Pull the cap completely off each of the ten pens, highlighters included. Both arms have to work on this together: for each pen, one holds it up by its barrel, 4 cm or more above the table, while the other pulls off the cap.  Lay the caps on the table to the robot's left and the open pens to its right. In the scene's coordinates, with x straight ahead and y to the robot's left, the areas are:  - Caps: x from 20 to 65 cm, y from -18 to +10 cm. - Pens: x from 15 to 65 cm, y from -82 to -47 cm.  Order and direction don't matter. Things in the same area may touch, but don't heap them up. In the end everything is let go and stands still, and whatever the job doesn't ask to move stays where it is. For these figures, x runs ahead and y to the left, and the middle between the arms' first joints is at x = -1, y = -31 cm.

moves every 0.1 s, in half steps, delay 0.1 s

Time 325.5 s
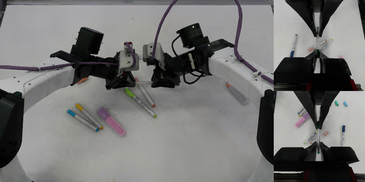C567 R509678335420560499500501600011 L497678336587550499499499400011

R600530498481512484490 L400530495480488516490
R621536499480514480491 L371536498479484519490
R643540494481518477491 L347542498477476519490
R618528485488514485491 L373530486487480511490
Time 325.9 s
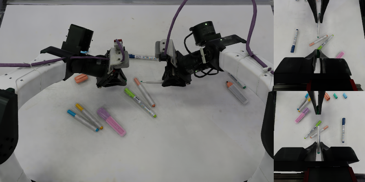C567 R521679337422563501507507600011 L486679339585552501504495400011

R590522466495516493491 L400528474495476504490
R580522452499522498491 L407526475500466500490
R582514452504532500491 L406524489507454497490
R584500474513538501491 L404518513514446497490
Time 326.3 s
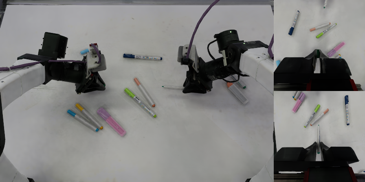C567 R537684332425566504517514597011 L470685336583555509517491402011

R582500486515542501491 L412522521516448496490
R580506485515542501491 L418526525516450496490
R581512482513542499491 L432538524512464498490
R583512481513544499491 L447548518510476498490
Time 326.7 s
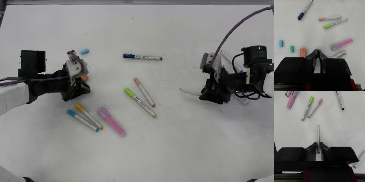C567 R550685327427564522537510592011 L457690337579553531539495408011

R583510483513544499490 L467540515508486499490
R583512483513544499490 L482546503502492499490
R583512481511542500490 L488534492498494501490
R585514481511542500490 L493522492
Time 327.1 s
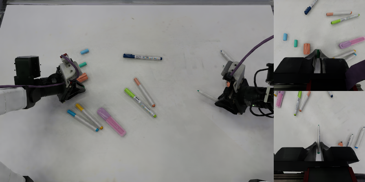C567 R563687323434563541557506582011 L453695340577551538544499410011

R584514479510542498490 L491516488497494499490
R581514476510542498490 L492516486496494500490
R554508484510528498490 L492518484494494500490
R546514487508524499490 L492518484491494499490
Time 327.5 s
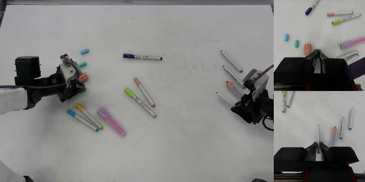C567 R576689318445562557574504567011 L453695341577550539544501410011

R541518491508518499490 L492516486492494501490
R540524487506518500490 L493510492496496500490
R532526488506512500490 L495506498
R517528494506504500490
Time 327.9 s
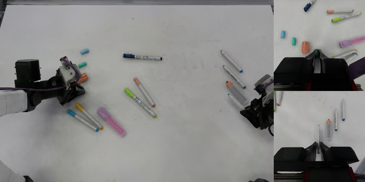C567 R584691317453561564581502558011 L452697339577551539546498411011

R507532495
R500530496
R499526496
R499520498505498502490
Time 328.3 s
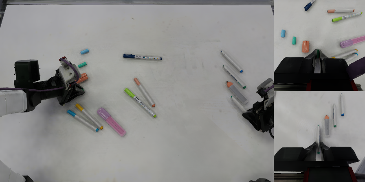C567 R586694316455561565583502556011 L451697339576551540547498412011

R497520497505498502490
R494522496
R492522497505496502490
R492516497505496502490
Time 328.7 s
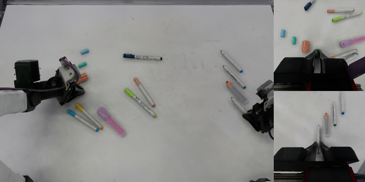C567 R587697316455561565583501556011 L451697339576551539547498412011

R493510498
R490506497
R490506497
R490506495
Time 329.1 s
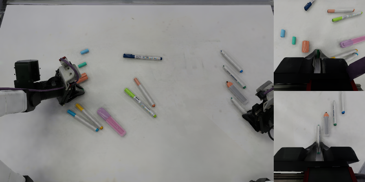C567 R588698316455561566583501556011 L451697339576551539547498412011

R490506495
R490506495
R495502498
hold
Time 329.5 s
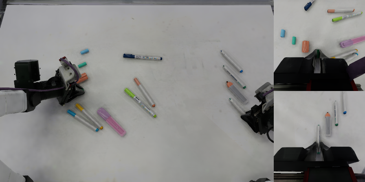C567 R586699316454559566582501557011 L451697339576551539547498412011

hold
hold
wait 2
R499502498498500501516 L502498499500500500522
R499502498498500501516 L502498499500500500522
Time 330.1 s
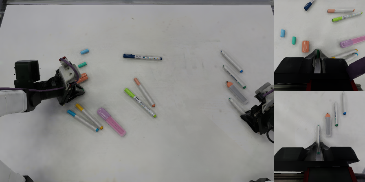C567 R586698316453559566582501558011 L451697339576551539547498412011

R499502498498500501514 L502498499500500500520
hold
hold
hold
